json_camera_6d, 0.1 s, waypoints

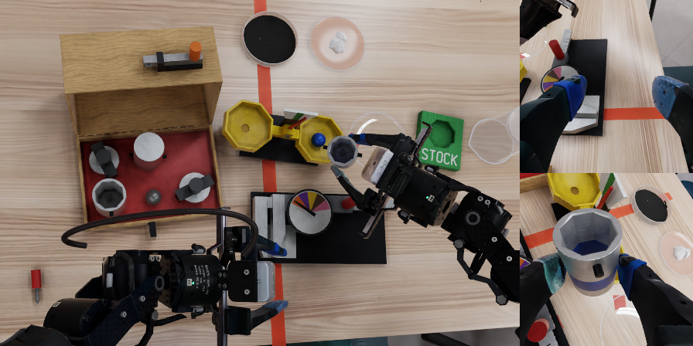R 113 -26 833, -74 -44 51, 49 -87 -3, 40. L 27 129 756, 83 7 56, 1 99 -14, 55. Camera 873, 20 -20 -96
{"right": {"position": [0.113, -0.026, 0.833], "rotation": [-0.459, -0.230, -0.858, 0.495, -0.868, -0.032], "gripper": 0.040}, "left": {"position": [0.027, 0.129, 0.756], "rotation": [0.560, -0.127, -0.819, 0.014, 0.989, -0.144], "gripper": 0.055}}

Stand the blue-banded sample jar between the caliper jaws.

{"right": {"position": [0.100, 0.023, 0.824], "rotation": [-0.467, -0.191, -0.863, 0.342, -0.939, 0.022], "gripper": 0.000}, "left": {"position": [0.027, 0.130, 0.756], "rotation": [0.562, -0.133, -0.816, 0.026, 0.989, -0.144], "gripper": 0.055}}
